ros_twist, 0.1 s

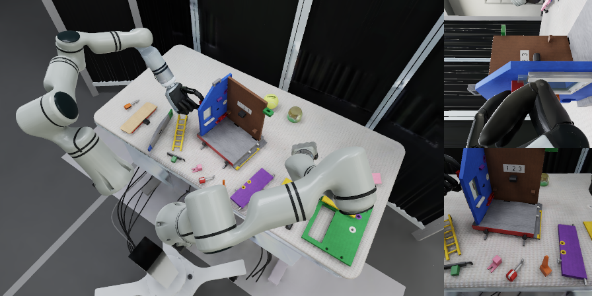R 420 -287 97, -27 -6 -96, 86 43 -27, 39, tips -18 93 114, -33 126 135, -29 87 77, -41 86 60, -60 81 54. L 427 129 182, 58 -82 -1, -1 0 -100, 15, tips 15 96 107, 40 110 135, 36 84 80, 48 85 63, 64 81 53. Camera -136 -338 976, 46 31 -83, 57 -82 0

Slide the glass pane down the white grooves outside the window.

right_twist: {linear: {x: 0.000, y: 0.000, z: 0.000}, angular: {x: 0.00, y: 0.00, z: 0.00}}
right_gripper: {position: 0.043}
right_thumb: {thumb_x: 0.000, thumb_y: 0.000, thumb_z: 0.000}
right_index: {index_x: 0.000, index_y: 0.000, index_z: 0.000}
right_middle: {middle_x: 0.000, middle_y: 0.000, middle_z: 0.000}
right_ring: {ring_x: 0.000, ring_y: 0.000, ring_z: 0.000}
right_little: {little_x: 0.000, little_y: 0.000, little_z: 0.000}
left_twist: {linear: {x: 0.000, y: 0.000, z: 0.000}, angular: {x: 0.00, y: 0.00, z: 0.00}}
left_gripper: {position: 0.029}
left_thumb: {thumb_x: 0.000, thumb_y: 0.000, thumb_z: 0.000}
left_index: {index_x: 0.000, index_y: 0.000, index_z: 0.000}
left_middle: {middle_x: 0.000, middle_y: 0.000, middle_z: 0.000}
left_ring: {ring_x: 0.000, ring_y: 0.000, ring_z: 0.000}
left_little: {little_x: 0.000, little_y: 0.000, little_z: 0.000}
